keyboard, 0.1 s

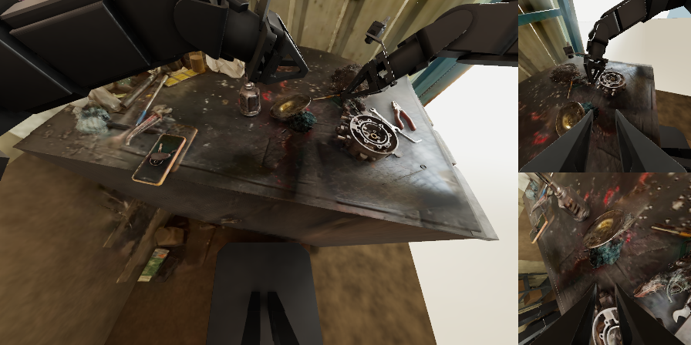R 242 234 381, -61 78 16, 68 41 60, 27. L 70 128 296, 90 42 15, 13 8 -99, 33. Base. Camera 352, 0 86 50, 100 0 0

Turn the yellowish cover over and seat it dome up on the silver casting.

R> a3 w5 k1 e3 j1
